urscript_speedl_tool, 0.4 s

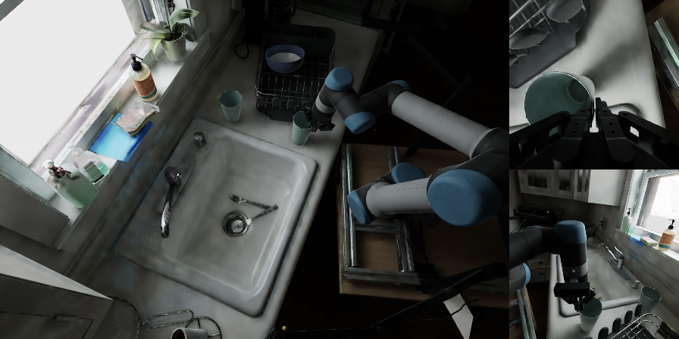R 221 1015 691, -11 99 8, 77 13 -63, 4. Camera 1142, 0 89 45, 100 0 0

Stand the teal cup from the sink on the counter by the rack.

speedl(in_tool([0.000, 0.001, 0.007, 0.00, 0.00, 0.00]), a=5)
rq_move(254)
